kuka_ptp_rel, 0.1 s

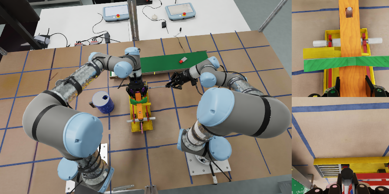R joints 68 -86 127 -112 -47 63, 447 -208 125, 0 72 -69, -100 1 0, 18. L joints -115 -110 -94 -93 79 158, 356 10 156, -50 -1 -86, 0 100 -1, 39. Camera -36 -11 1019, 42 -3 -91, -11 -99 -2

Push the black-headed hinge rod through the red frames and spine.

R: GRIP(0.4)
L: PTP_REL {A1 -0.01, A2 -0.03, A3 -0.03, A4 0.06, A5 0.00, A6 -0.01}
L: GRIP(0.0)
